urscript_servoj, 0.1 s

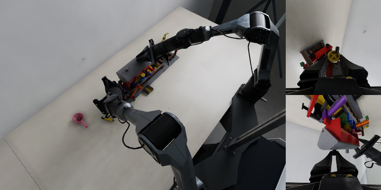R joints 25 116 -79 91 17 81, 490 -15 183, 63 60 -49, -68 74 3, 12. L joints -5 118 -71 -86 26 -9, 498 151 116, 61 -50 -62, 71 -1 70, 36. Camera 103 413 797, 34 -40 -85, -76 -65 0
servoj([0.4286, 2.0284, -1.3867, 1.5830, 0.3007, 1.4209]) # right
rq_move(225) # right
servoj([-0.0950, 2.0606, -1.2362, -1.4985, 0.4483, -0.1657]) # left
rq_move(164) # left

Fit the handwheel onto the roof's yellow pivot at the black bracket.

rq_move(255) # right
servoj([-0.1068, 2.0690, -1.2245, -1.5213, 0.4466, -0.1541]) # left
rq_move(255) # left
